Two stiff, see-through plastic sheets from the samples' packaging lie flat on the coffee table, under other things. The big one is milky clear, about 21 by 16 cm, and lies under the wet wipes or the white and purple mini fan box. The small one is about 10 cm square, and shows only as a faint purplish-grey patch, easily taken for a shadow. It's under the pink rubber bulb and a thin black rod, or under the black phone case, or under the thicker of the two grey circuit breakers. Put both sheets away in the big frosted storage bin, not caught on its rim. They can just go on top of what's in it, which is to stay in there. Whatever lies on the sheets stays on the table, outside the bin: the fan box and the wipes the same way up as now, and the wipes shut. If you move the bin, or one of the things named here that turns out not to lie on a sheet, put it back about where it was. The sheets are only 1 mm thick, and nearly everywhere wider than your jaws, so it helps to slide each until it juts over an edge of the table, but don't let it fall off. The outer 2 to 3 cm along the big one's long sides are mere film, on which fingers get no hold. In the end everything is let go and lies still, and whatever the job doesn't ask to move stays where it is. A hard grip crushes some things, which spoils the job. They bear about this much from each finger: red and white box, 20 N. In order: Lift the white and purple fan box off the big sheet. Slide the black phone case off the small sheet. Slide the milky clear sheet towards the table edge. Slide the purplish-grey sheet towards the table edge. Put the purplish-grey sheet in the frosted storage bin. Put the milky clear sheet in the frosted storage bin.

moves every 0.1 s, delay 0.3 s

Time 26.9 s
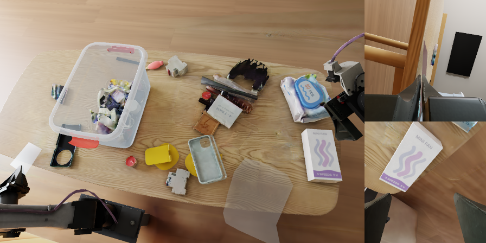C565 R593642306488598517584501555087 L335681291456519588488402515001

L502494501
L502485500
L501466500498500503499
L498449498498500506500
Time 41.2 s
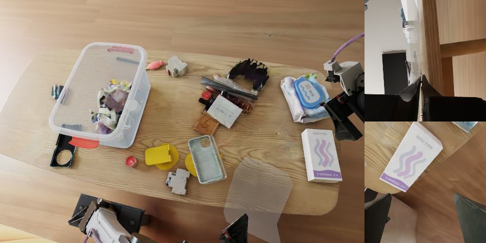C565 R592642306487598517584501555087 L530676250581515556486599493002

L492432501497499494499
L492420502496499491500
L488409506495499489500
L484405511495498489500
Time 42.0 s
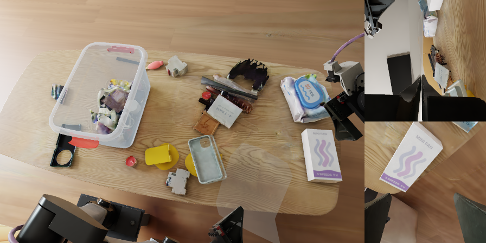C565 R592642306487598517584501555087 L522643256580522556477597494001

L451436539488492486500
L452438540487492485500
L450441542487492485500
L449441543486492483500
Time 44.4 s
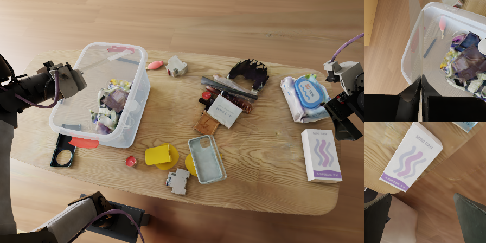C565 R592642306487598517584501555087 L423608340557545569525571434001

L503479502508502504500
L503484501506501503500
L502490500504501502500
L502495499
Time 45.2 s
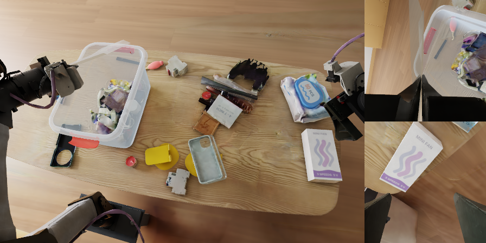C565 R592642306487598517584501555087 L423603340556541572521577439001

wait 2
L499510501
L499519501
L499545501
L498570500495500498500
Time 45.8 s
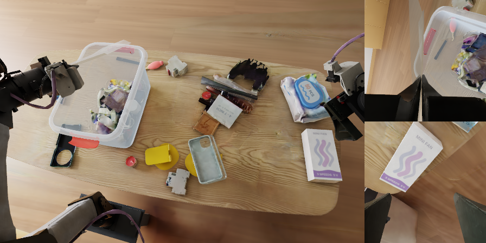C565 R592642306487598517584501555087 L423602340556541572521577440001

L498584499493500497500
L498586498493499497500
L498573497494499498500
L499563495493499498500
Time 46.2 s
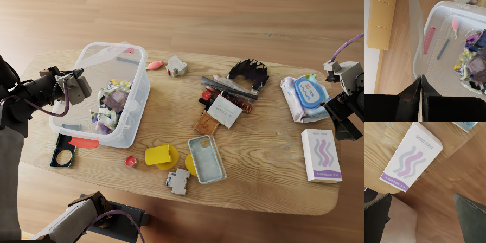C565 R592642306487598517584501555087 L422616342556538573519580443001

L498552496493499498500
L498548496493499497500
L498536496493499498500
L499528494493499498500
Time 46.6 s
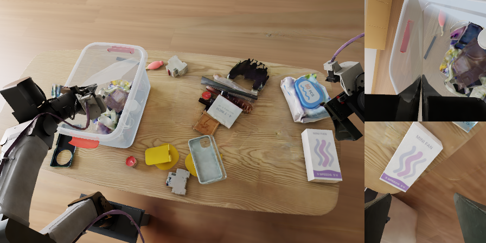C565 R592642306487598517584501555087 L422630343556538574519580444001

L499521495495499498500
L499520494495499498500
L499520494494499498540
L499520494494499498540
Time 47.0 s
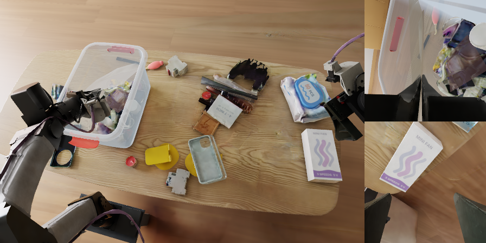C565 R592642306487598517584501555087 L422636343556539573519580443001

L499516495495499498533
L500512496496500499509
L499506498498500499505
L499502499
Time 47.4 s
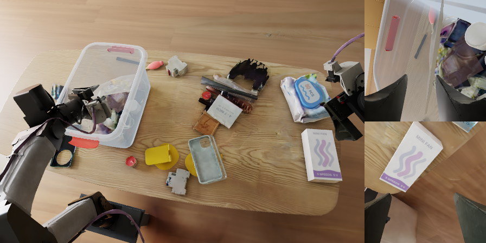C565 R592642306487598517584501555087 L422639342557540572520578441041

hold
hold
hold
hold
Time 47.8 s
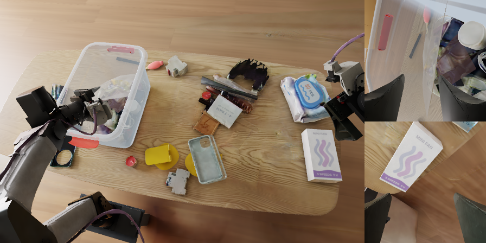C565 R592642306487598517584501555087 L422641342557541571521577439047

L500502499497500502500
L500504497494500505500
L499504496489500512500
L496499499486500519500
L495495503486500524500
L492496503486500526500
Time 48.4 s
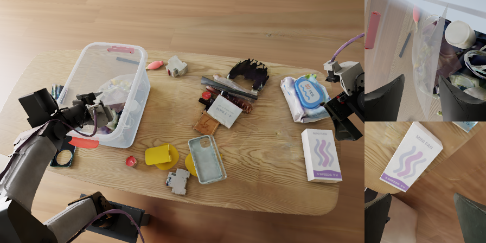C565 R592642306487598517584501555087 L423646337557550565521567429047

L490487501490499522500
L489476500496499517500
L489450500508499507500
L492432499517499498500
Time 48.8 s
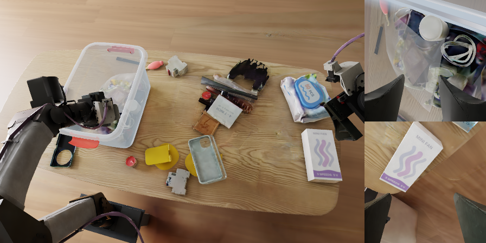C565 R592642306487598517584501555087 L425648334550571550508553416047

L496417497524499493500
L500413496526501489500
L504430496520503490500
L506447498516503492500
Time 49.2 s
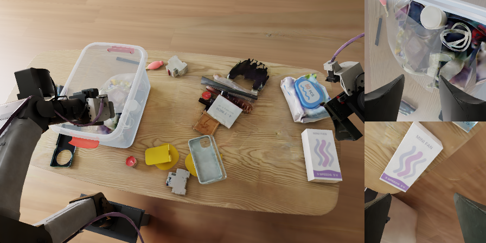C565 R592642306487598517584501555087 L422638331545573552508555417047

L507467500510503495500
L505477500507502497500
L503481501506501499500
L501482501505501500500
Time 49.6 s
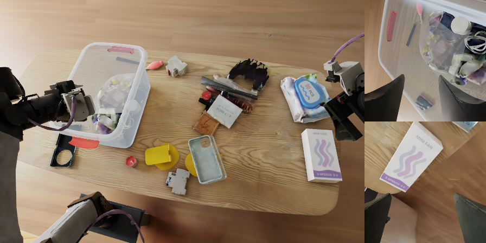C565 R592642306487598517584501555087 L422620329552557564515568428047

L501483501505501501500
L501483502505500501500
L501487502504500501500
L500492501
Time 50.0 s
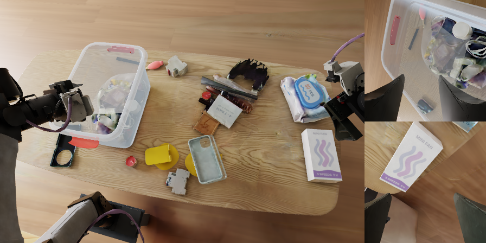C565 R592642306487598517584501555087 L422618329553555564515568429047

L500495501
L500498501
hold
hold
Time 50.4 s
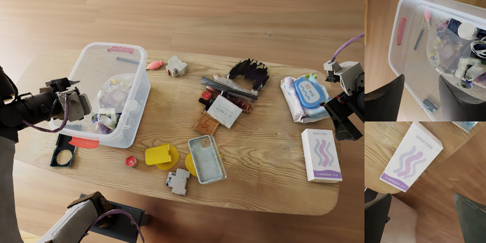C565 R592642306487598517584501555087 L422615329553554566514571431047

hold
hold
hold
hold
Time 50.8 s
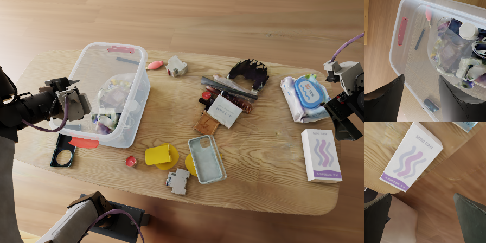C565 R592642306487598517584501555087 L422615329553553566515571431047

hold
hold
hold
hold
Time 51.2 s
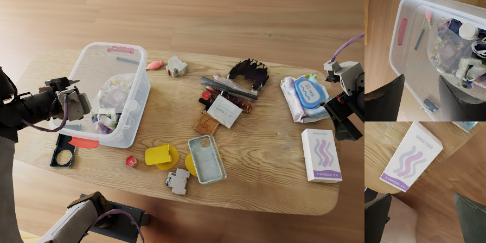C565 R592642306487598517584501555087 L422615329553553566515571431047

hold
hold
hold
hold
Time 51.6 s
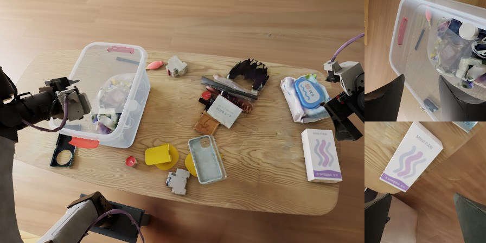C565 R592642306487598517584501555087 L422615329553553566515571431047

done
